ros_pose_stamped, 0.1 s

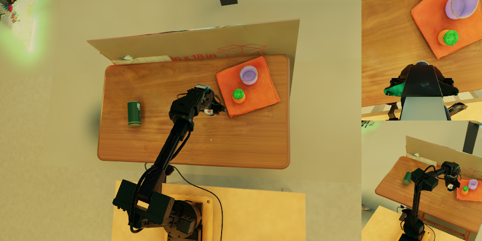R 302 -77 86, 1 1 -100, -22 -98 -2, 31. Camera 145 -252 879, 15 31 -94, 4 -95 -30
pose: {position: {x: 0.3016, y: -0.0774, z: 0.0863}, orientation: {x: -0.994, y: 0.110, z: -0.006, w: 0.008}}
gripper: {position: 0.0306}

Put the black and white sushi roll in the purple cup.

pose: {position: {x: 0.3256, y: -0.1039, z: 0.1005}, orientation: {x: -0.994, y: 0.113, z: -0.006, w: 0.007}}
gripper: {position: 0.0000}
